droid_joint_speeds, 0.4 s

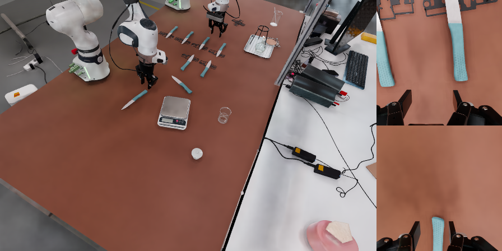R joints -11 -2 19 -164 2 156 -74, 321 -489 53, -11 -3 -99, 98 -18 -10, 47. L joints -11 22 -22 -131 19 152 49, 443 237 48, 2 -1 -100, -99 11 -2, 66. Camera 866 -1163 848, -21 55 -81, 88 46 8

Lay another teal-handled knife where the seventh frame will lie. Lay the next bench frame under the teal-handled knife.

[-0.06, -0.01, -0.06, -0.03, -0.06, 0.01, -0.04, 0.49, 0.10, -0.11, 0.17, -0.14, -0.11, 0.05, -0.31, 0.26]
